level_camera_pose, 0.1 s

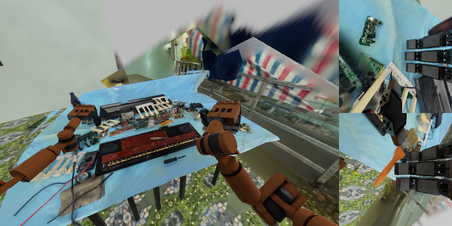R 276 406 524, 10 99 -4, -99 10 -3, 13, tips -138 -58 125, -144 -100 120, -83 -96 111, -63 -121 99. L -578 522 724, 1 100 -10, -87 6 48, 51, tips -136 60 127, -146 118 129, -119 143 128, -95 167 116. Base. Camera 549, 0 50 86, 100 1 0
R569601381510599496401510497013t500500500i500500500m500500500r500500500 L355630431501600490413506548051t500500500i500500500m500500500r500500500 B500500500

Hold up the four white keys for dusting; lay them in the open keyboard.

R569601381510599496401510497011m501501500 L355631431500599490412505548050i501499500m501499500r501499500
